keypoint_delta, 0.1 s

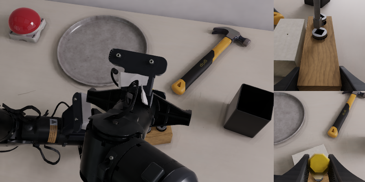R 17 433 249, 20 69 70, 97 -1 -26, 24. L -50 588 233, 87 48 14, 16 -1 -99, 48. Camera 632, 0 86 51, 100 0 0

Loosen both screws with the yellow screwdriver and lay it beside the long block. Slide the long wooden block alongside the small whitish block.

R500511500524502491479502504 L500500500493501543507499458
